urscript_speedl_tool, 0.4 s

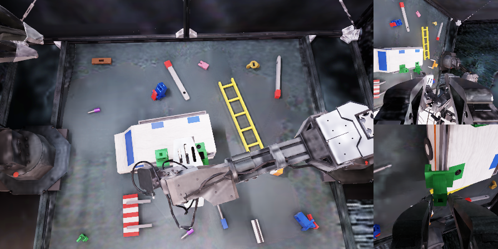R 43 669 138, 21 90 39, -17 -36 92, 17. L -230 347 250, 70 66 29, 63 -75 18, 27. Camera 822, 1 94 34, 100 -1 0

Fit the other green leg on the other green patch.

speedl(in_tool([0.000, 0.000, -0.001, 0.00, 0.00, 0.00]), a=5) # right
rq_move(255) # right
speedl(in_tool([0.000, 0.000, 0.000, 0.00, 0.00, 0.00]), a=5) # left
rq_move(154) # left
